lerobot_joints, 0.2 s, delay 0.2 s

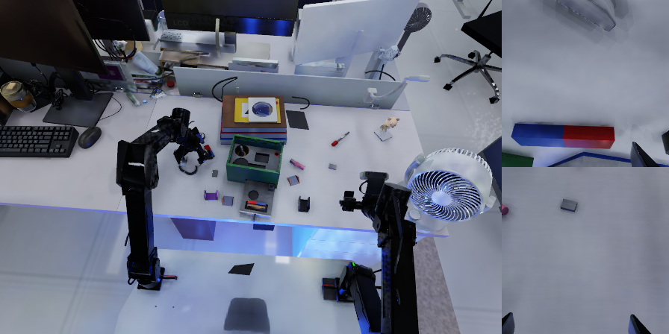R joints -14 42 38 -38 -10 -8, 251 -331 159, 70 -1 -71, -1 -100 0, 71. L joints -3 126 95 -37 24 -129, 488 198 23, 26 -43 -86, 85 52 0, 83. Camera -137 9 932, 52 1 -85, 5 -100 2
{"right_j1.pos": -14.2, "right_j2.pos": 42.4, "right_j3.pos": 37.6, "right_j4.pos": -38.1, "right_j5.pos": -10.3, "right_j6.pos": -8.3, "right_grip.pos": 81, "left_j1.pos": -2.9, "left_j2.pos": 125.9, "left_j3.pos": 94.6, "left_j4.pos": -37.4, "left_j5.pos": 23.9, "left_j6.pos": -128.6, "left_grip.pos": 94}

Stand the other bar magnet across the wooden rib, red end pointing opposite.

{"right_j1.pos": -14.2, "right_j2.pos": 42.3, "right_j3.pos": 37.6, "right_j4.pos": -38.1, "right_j5.pos": -10.3, "right_j6.pos": -8.3, "right_grip.pos": 80, "left_j1.pos": -3.2, "left_j2.pos": 126.8, "left_j3.pos": 94.5, "left_j4.pos": -36.6, "left_j5.pos": 23.2, "left_j6.pos": -128.6, "left_grip.pos": 90}
